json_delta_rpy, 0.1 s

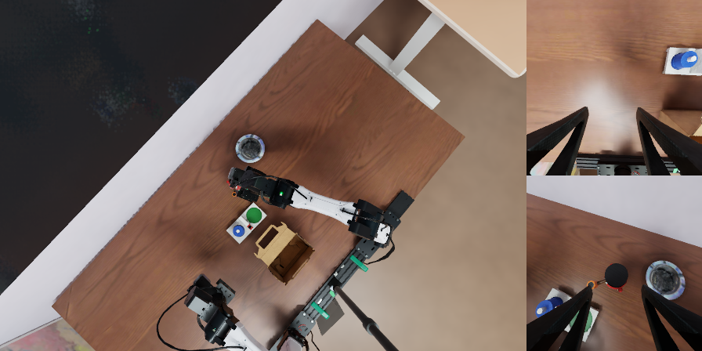R 517 -47 160, 61 24 -76, 37 -93 0, 66. L 328 284 183, 25 1 -97, -1 -100 -1, 61. Camera 358 -5 1345, 10 -9 -99, -75 -66 -1

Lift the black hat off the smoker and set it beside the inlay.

{"right": {"position": {"x": 2.3, "y": 0.8, "z": -1.5}, "rotation": {"roll": 0.2, "pitch": -0.1, "yaw": -0.1}, "grip": 0.61}, "left": {"grip": 0.64}}
